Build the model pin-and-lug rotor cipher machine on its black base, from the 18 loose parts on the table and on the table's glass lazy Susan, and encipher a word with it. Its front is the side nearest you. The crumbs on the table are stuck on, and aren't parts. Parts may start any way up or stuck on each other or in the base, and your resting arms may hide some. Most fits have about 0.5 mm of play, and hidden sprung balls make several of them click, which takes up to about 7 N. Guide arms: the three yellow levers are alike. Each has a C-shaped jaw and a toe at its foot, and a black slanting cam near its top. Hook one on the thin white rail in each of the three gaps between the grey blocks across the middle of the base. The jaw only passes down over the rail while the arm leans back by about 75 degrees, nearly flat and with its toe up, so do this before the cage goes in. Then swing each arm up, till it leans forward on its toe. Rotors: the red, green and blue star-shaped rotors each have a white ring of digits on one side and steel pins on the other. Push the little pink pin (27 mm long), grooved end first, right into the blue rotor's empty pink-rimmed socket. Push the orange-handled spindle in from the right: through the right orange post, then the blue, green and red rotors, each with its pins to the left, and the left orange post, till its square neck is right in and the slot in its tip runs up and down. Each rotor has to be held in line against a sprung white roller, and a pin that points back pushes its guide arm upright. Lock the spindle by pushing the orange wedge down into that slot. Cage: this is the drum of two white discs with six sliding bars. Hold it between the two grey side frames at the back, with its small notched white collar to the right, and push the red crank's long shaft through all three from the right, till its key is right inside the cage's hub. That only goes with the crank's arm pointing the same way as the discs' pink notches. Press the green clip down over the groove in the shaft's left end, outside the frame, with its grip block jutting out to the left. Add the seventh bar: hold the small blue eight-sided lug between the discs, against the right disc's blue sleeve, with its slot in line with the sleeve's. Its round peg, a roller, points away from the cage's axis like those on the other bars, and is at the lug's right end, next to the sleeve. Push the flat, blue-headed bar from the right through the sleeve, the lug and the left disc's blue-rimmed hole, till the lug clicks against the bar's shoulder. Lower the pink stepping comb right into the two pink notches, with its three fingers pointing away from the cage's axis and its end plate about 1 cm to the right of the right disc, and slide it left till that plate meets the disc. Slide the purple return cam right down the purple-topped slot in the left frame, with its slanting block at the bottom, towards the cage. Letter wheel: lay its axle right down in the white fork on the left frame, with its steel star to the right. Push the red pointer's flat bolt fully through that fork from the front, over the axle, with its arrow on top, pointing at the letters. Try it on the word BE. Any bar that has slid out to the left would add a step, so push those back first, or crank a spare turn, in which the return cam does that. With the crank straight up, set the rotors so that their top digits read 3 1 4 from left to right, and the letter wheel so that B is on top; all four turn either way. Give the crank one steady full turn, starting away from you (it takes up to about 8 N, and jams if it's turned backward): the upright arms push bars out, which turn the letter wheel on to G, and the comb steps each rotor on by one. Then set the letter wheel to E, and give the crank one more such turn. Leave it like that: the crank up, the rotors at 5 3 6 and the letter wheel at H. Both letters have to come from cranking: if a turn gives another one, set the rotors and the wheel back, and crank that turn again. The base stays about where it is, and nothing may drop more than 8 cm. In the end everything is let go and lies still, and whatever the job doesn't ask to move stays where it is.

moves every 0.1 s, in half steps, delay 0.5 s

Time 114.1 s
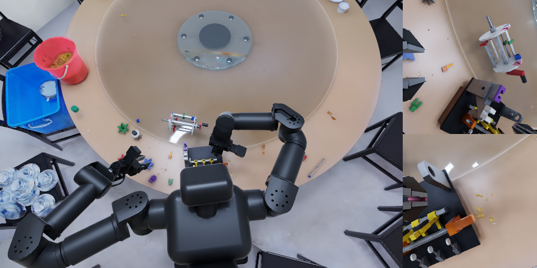C571 R517776322498600501465500406007e585697324 L426764309542582540570499428037e377673220

R478526507500498500493
R484534504
R486532498498498500493
R488524500e484500502
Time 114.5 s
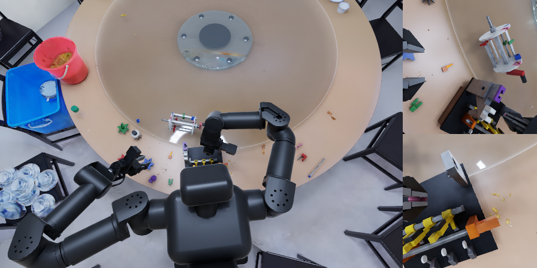C571 R506781324497600501470500404007e574699327 L426764309542582540570499428037e377673220

R490518500e486494502
R494514504
R496514502502498500493
R496512500
